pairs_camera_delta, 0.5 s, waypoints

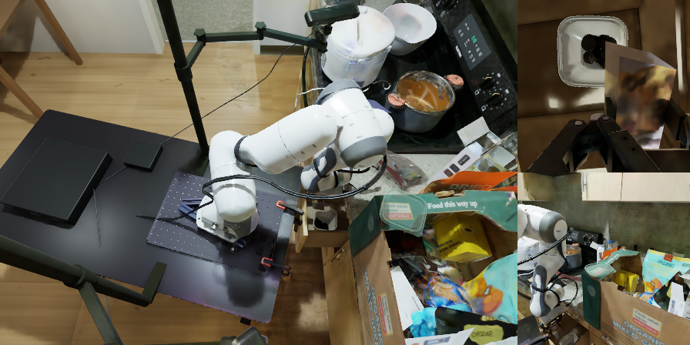R 265 104 1344, 4 63 78, -99 -9 12, 50. Camera 1513, 0 -48 -88

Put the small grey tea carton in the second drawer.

position x=-2 y=-1 z=+16 rotation rx=+2.0 ry=-1.0 rz=-0.1 grip=-37
